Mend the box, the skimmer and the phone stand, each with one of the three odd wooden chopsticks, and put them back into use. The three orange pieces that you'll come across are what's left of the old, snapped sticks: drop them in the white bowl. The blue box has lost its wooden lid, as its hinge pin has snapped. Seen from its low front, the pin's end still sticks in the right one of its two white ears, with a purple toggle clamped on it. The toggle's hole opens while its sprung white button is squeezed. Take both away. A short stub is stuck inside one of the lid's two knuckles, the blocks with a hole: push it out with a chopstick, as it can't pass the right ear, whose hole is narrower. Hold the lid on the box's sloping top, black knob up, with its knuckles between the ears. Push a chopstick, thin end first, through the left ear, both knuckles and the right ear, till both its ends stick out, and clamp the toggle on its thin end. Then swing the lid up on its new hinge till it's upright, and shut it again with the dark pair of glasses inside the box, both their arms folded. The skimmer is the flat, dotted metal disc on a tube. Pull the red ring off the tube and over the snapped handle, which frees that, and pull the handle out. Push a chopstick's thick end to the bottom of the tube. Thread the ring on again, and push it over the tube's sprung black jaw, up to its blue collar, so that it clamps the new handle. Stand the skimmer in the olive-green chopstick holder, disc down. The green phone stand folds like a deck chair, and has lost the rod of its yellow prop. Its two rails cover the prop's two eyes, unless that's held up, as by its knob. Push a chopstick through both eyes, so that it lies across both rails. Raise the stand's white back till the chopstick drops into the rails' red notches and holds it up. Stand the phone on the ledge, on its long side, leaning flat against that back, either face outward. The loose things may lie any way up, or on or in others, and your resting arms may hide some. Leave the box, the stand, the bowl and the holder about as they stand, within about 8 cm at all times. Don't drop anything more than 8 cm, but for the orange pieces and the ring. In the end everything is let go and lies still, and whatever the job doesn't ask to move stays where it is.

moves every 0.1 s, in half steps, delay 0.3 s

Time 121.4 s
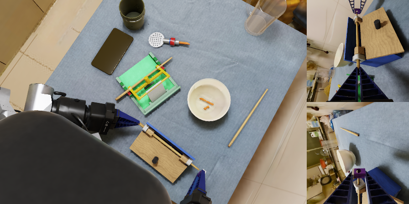C580 R538708231539546579471588463026e500623130 L491707265594532485465582455007e378637278

hold
hold
R497500504
R498500505499502498490
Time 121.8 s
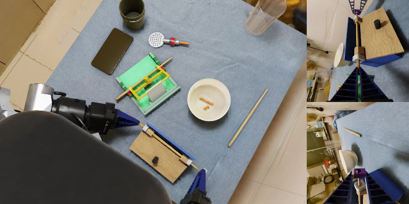C580 R538708231540546580472589463026e500625131 L491707265594532485465582455007e378637278

R495500507
R492500506
R493500504
R492500506
R490500507
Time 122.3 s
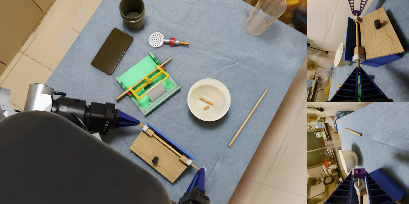C580 R537708232541545579472589464026e498625132 L491707265594532485465582455007e378637278

R494498505
hold
hold
hold
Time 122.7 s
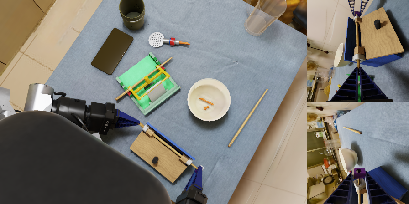C580 R536708233541546579472589463026e497625133 L491707265594532485465582455007e378637278

hold
R495500503
R490500507499498498490
R490500507
R490498507
R489498505499500498490
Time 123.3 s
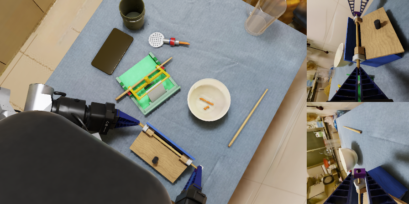C580 R535708234541546579473589463026e496625133 L491707265594532485465582455007e378637278

R489500505
R493500504
hold
hold
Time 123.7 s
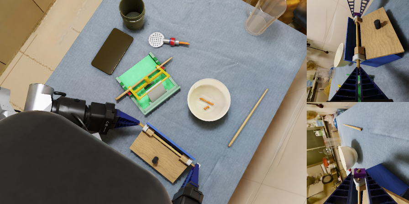C580 R533708235541546579474589462026e494626134 L491707265594532485465582455007e378637278

hold
R500500500500500500517 L500500500498500501514
R500500500500500500517 L500500500498500501514
R500500500500500500514 L501502502500500500511
L499504503
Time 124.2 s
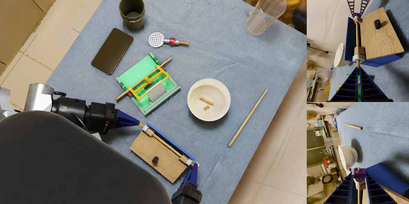C580 R533708235541546579474589462028e494626134 L491707265594532485465582455008e378637279

hold
hold
hold
hold
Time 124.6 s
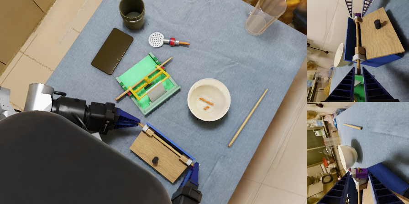C580 R533708235541546579473589462042e494625134 L491707265594532485465582455019e378636279

hold
R489488479 L479494502496498502518
R480474456 L455486505493496504518
R498468452497498499500 L463488499481492507510
R524462463496498497500 L484492495473488509500
R549460477497498495500 L496494493473490509500
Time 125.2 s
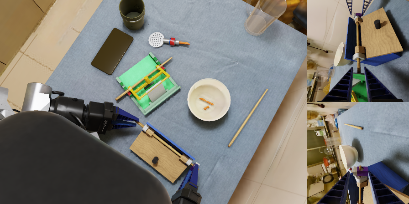C580 R531705231541545579474589463042e494622132 L487706266593533485464580452035e377634279

R560462485497496495500 L497496495476490510500
R560466490497496495500 L499496494480492508500
R558466495496496493500 L498496492478490509500
R560462499495496491500 L496498493472488512500
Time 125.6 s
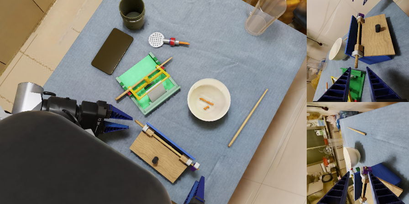C580 R538697225540546579477589460042e498614127 L485705265592537486463566435036e373631279

R541472501497496495500 L498496496480492506500e498494505
R521480519495496496500 L498498496480492506500
R511482535494494492500 L498500492472490512500
R494482555496492488500 L498498492472490512500
